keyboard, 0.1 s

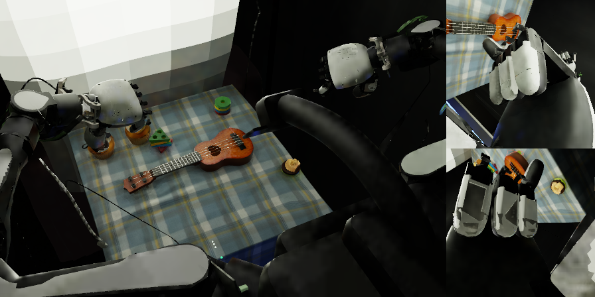R 283 703 855, -1 100 0, 100 1 -3, 58, tips 40 116 72, 44 36 86, 26 79 3, 39 82 -12, 57 74 -22. L -223 689 691, 4 100 6, 81 -7 58, 52, tips 22 -111 82, 23 -38 89, 19 -76 14, 35 -75 4, 52 -75 -7. Camera 857, 0 73 69, 100 0 0

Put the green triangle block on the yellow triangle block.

R> z2 L> a1 r1 s1 z6
